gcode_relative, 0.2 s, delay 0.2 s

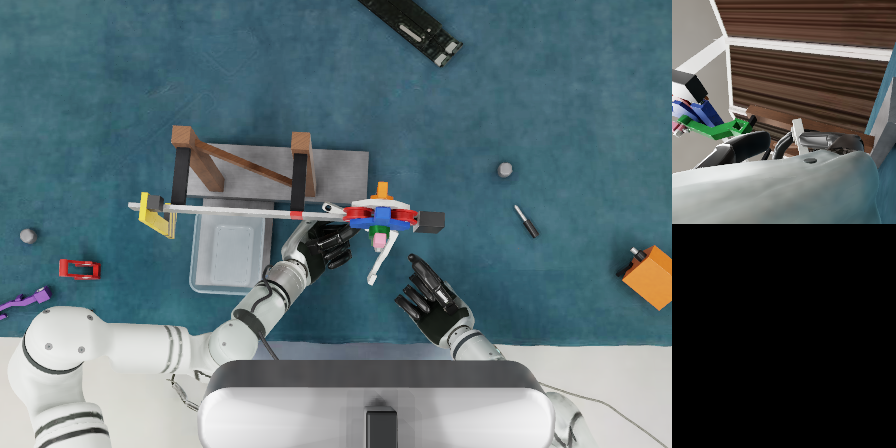R 355 -108 115, 78 44 43, 42 14 -90, 24, tips 2 104 109, -9 124 137, -14 82 80, -29 82 69, -48 84 66. L 417 -26 134, 48 -81 33, 55 -2 -84, 9, tips -6 101 104, 13 110 133, 14 82 75, 29 81 63, 47 85 58. Camera 218 13 1135, 19 0 -98, 0 -100 0

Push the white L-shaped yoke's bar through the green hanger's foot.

T1 G91 G1 X2.7 Y1.5 Z-4.8 A-3.3 B-2.3 C1.3 S31.9
T2 G91 G1 X0.0 Y0.0 Z0.0 A0.0 B0.0 C0.0 S0.0
